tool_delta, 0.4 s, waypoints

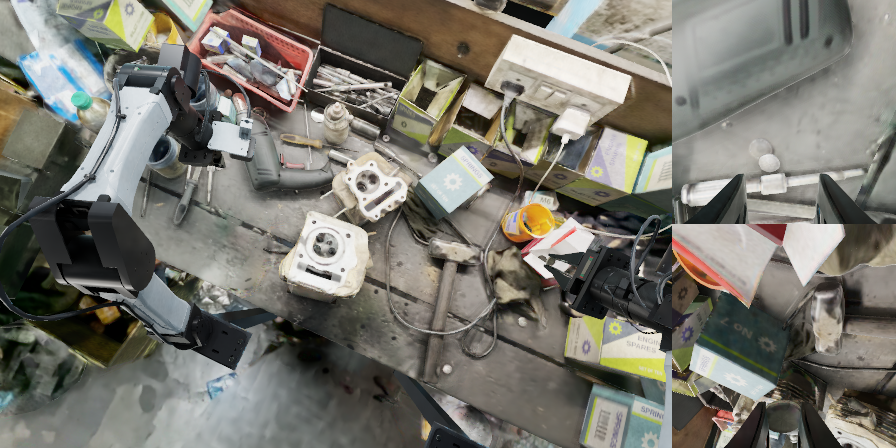R 361 645 54, -31 85 42, -38 30 -88, 17. L -233 741 279, 17 98 -5, -12 -3 -99, 34. Camera 844, 0 98 18, 100 0 0

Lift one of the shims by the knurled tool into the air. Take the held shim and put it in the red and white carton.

R544476507489524521484 L459489544501480498501
